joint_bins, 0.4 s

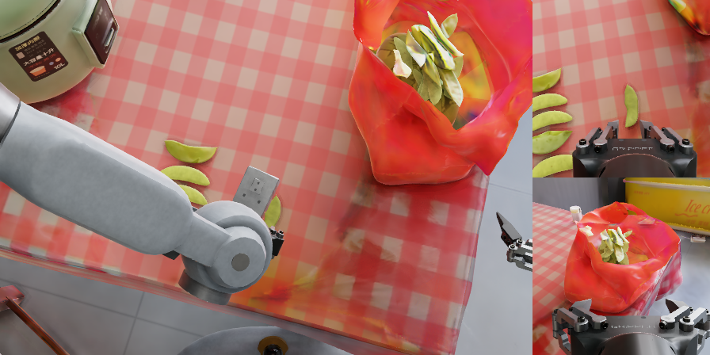R joints -121 73 71 136 21 -33 -38, 300 -338 177, 79 22 -58, 26 -96 -1, 102. L joints 156 67 -77 -124 -140 -6 -55, 293 24 45, 27 -12 -96, -43 -91 0, 31. Camera 96 14 1021, 27 0 -96, 0 -100 0

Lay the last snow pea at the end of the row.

128 128 128 128 128 128 128 255 126 135 132 127 122 115 130 75
